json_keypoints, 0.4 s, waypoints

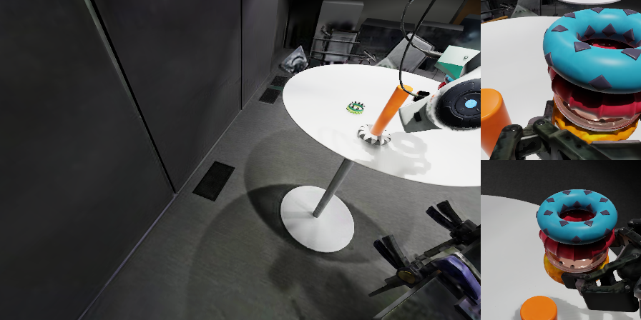R 464 -183 173, 29 -87 -39, -95 -32 0, 86. Camera 282 521 452, 62 -29 -73, -42 -91 0
{"arm": {"points": [429.3, -78.1, 220.1, 514.5, -166.1, 173.2, 413.9, -199.5, 172.9]}}

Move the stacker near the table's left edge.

{"arm": {"points": [481.0, -51.7, 275.1, 546.3, -146.7, 228.1, 483.5, -166.8, 227.9]}}
